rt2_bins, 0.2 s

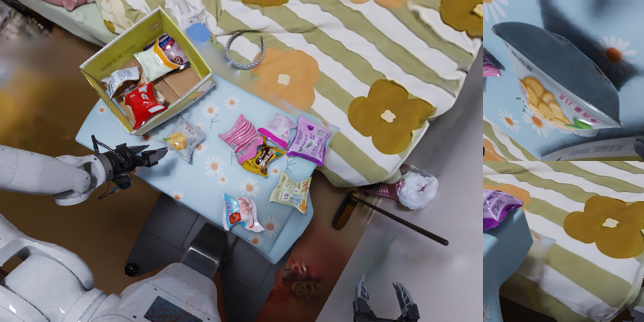R 250 -403 245, 75 32 -58, 39 -92 -1, 79. L 260 284 113, 61 -33 -72, -23 80 -56, 78. Camera 314 22 1039, 4 2 -100, 49 -87 0

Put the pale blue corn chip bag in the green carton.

0 128 128 128 128 128 128 0 127 130 125 128 126 128 0
